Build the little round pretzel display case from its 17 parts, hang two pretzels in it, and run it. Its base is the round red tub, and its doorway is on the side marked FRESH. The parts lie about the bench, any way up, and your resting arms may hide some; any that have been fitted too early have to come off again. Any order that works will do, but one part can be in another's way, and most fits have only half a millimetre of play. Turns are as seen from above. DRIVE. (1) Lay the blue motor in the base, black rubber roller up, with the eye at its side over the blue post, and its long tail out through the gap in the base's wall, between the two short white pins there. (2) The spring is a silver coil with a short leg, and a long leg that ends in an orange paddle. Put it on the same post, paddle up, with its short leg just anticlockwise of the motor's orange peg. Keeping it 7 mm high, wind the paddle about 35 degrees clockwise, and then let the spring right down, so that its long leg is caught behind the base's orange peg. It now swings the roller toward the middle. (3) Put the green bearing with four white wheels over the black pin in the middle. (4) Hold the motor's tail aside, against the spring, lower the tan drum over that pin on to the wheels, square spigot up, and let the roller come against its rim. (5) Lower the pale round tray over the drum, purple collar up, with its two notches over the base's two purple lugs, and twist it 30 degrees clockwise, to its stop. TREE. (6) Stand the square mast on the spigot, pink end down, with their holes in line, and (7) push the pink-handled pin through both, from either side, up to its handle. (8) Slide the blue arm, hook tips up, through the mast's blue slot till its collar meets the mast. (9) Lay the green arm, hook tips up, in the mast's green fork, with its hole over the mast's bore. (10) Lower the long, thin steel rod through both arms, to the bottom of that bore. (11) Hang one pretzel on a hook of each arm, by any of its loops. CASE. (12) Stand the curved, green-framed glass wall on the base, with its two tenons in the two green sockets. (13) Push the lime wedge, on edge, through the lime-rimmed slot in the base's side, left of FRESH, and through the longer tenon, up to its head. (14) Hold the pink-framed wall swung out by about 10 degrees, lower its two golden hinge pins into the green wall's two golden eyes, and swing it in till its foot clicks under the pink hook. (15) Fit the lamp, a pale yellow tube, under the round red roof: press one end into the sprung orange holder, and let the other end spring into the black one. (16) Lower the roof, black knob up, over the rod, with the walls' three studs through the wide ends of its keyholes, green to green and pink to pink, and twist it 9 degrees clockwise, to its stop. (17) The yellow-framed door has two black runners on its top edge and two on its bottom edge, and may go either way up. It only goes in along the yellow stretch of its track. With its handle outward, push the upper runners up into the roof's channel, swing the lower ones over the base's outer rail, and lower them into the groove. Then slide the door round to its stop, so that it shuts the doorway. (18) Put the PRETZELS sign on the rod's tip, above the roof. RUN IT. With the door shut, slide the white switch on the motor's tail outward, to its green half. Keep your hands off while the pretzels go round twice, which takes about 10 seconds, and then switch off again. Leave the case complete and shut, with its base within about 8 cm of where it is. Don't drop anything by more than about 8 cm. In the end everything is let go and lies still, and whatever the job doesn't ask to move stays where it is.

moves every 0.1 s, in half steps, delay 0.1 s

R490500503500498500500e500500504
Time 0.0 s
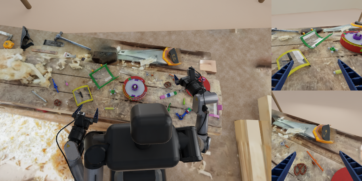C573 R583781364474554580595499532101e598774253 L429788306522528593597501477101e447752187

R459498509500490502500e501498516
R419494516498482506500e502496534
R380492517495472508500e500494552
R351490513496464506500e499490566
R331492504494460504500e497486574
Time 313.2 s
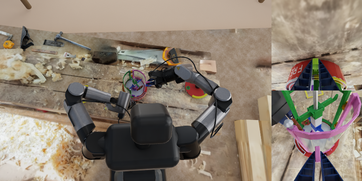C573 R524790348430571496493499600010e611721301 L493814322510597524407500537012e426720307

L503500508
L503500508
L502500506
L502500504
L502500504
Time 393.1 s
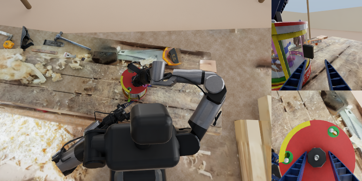C573 R502768347457587525551500586050e591689309 L504791312580501560560500420041e408760225

hold
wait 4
R510478495
R519458487
R544448495502500500476
R564450503502500500476
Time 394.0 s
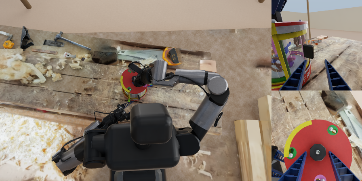C573 R505763345457587525551500586047e594687307 L504791312580501560560500420041e408760225

R573470513500502502486
R571488519e556520470
R575502519e552524472
R573510519
R573514521
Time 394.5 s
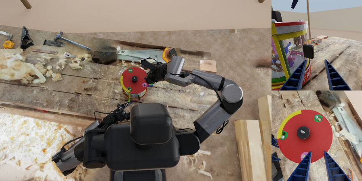C573 R522758348457587525550500587029e607689298 L504791312580501560560500420041e408760225

R573518521
R571524521
R571530519
R571532517
R569536519
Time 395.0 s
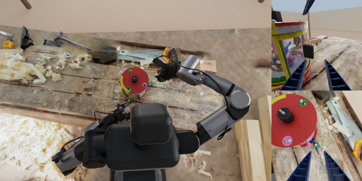C573 R539763353456586525549500587029e616692292 L504791312580501560560500420041e408760225

R567540519
R565542517
R563546515
R563548515
R563550513
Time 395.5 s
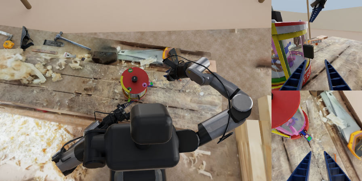C573 R554772357456586525549500587029e620696288 L504791312580501560560500420041e408760225

R559552514
R557556512
R557556512
R555558512
R553560512
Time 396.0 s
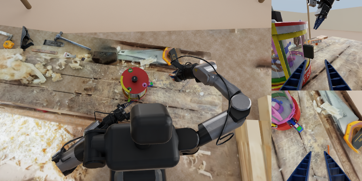C573 R568785361456586525550500587029e622701287 L504791312580501560560500420041e408760225

R550556508
R534538504
R526530506
R522528508
R524530504
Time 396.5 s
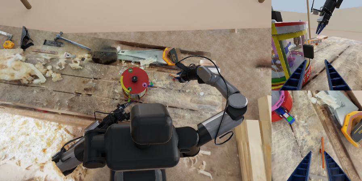C573 R577795363457587525550500587029e622706288 L504791312580501560560500420041e408760225

R520524503
R516518503
R512514503
R510512503
R510512503
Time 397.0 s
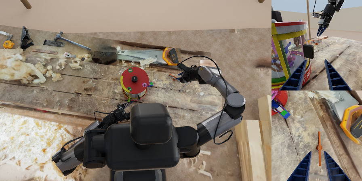C573 R580800364457587525550500586029e622709289 L504791312580501560560500420041e408760225

R510512503
R510512503
R510510501
R506506500
hold
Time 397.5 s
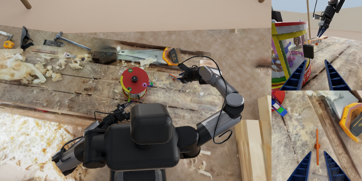C573 R582802365457587525551500586029e621711290 L504791312580501560560500420041e408760225

hold
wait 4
R490522505e491514511
R471564516e478538530
R465576514e474544532
R480546501e485526517
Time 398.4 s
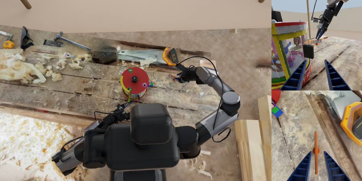C573 R579809367457586526551500586029e619714292 L504791312580501560560500420041e408760225

R498512500
R504502502
hold
hold
hold
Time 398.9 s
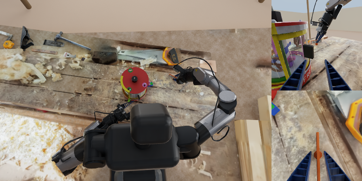C573 R577813367457587525551501586029e618717294 L504791312580501560560500420041e408760225

R500500500502500498472
R500500500502500498472
R500500498500500500485
R502498500500500500495
R502500502500500500495
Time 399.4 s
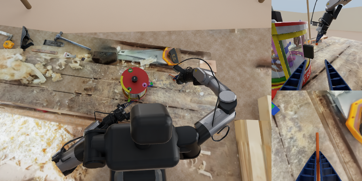C573 R577813367457587525551500586006e618717294 L504791312580501560560500420041e408760225

R500500502500500500495
R498480500
R498464500
R500454502
R502454502
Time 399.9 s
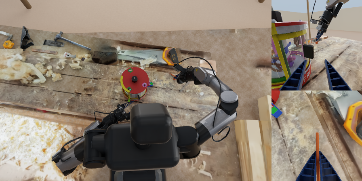C573 R577809367457587525551500586006e619715294 L504791312580501560560500420041e408760225

R502472500
R500490500
hold
hold
hold
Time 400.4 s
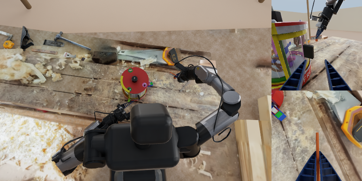C573 R577804367457587525551500586006e619711293 L504791312580501560560500420041e408760225

hold
R484488503500498500495e498496504
R439456508500492504495e489484513
R381410507502482506495e478466523
R342374501504476504495e468450530
R329352486508472501495e462438529
R338346468510472495495e458428523
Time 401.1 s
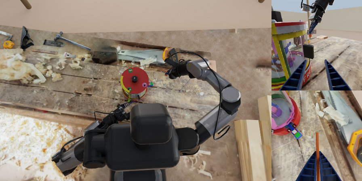C573 R558790367453586521544502590006e616706296 L504791312580501560560500420041e408760225

R363356456513474489495e459426517
R395378454517478487495e461430507
R425406458517484487495e470442500
R458444473511490491495e480464499
R483478489504494496495e492486501
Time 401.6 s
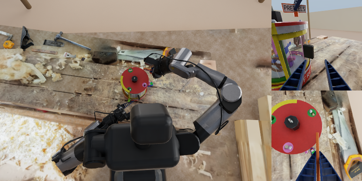C573 R527757357458588522525489596006e606689300 L504791312580501560560500420041e408760225

R496496498
hold
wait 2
R469494490496496502495e483496511
R400482467487486507495e443488534
R350470445481480513495e412482546
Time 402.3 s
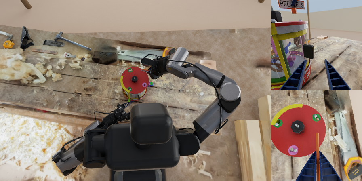C573 R521755354457588518522491597006e603687301 L504791312580501560560500420041e408760225

R371472449485482511495e423486537
R439484478494492506495e463492515
R486494497
hold
hold
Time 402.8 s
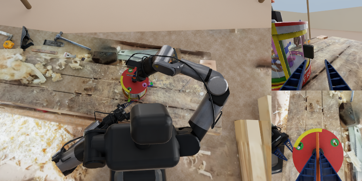C573 R501751346450587506513500599006e591685307 L504791312580501560560500420041e408760225

hold
R502504500
R504508500
R504512500
R502514500
R502516500
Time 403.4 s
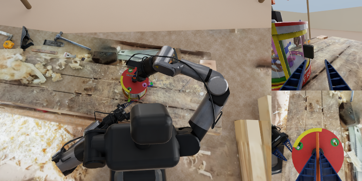C573 R501752346450586507513500599006e591685307 L504791312580501560560500420041e408760225

R502516498e506520506
R502512498e506520506
R498510498
R500512500
R500510498
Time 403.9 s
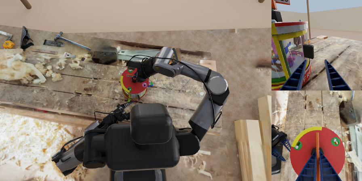C573 R502755346450586507513500599006e592688308 L504791312580501560560500420041e408760225

R500506498
hold
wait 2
R500502500500500500517
R500502500500500500517
R500502500500500500513
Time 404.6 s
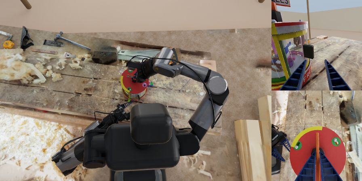C573 R502756346450586507513500599014e592689308 L504791312580501560560500420041e408760225

hold
hold
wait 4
R512480499
R524458498
R534436498500498504500
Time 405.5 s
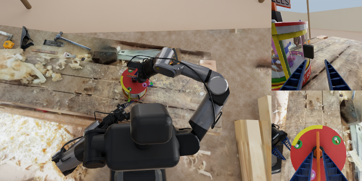C573 R503754345451587506513501599021e594688308 L504791312580501560560500420041e408760225

R538430501502496506500
R553456514503488512505
R563482523505478520505
R551502520501488514500
R545518519499494512500
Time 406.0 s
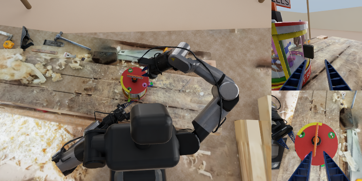C573 R515745347442582501501499600026e603690302 L504791312580501560560500420041e408760225

R547530517501488512500
R561542522501490512500
R549550518501492512500
R541558515499494510500
R537564513499494508500
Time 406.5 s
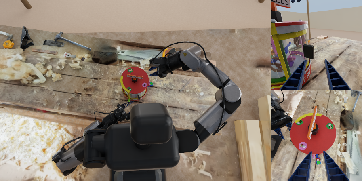C573 R527754351434575497490496599026e610698300 L504791312580501560560500420041e408760225

R523538510
R516540505498498504500
R516552507502496506500
R522572508500496506500
R514544503
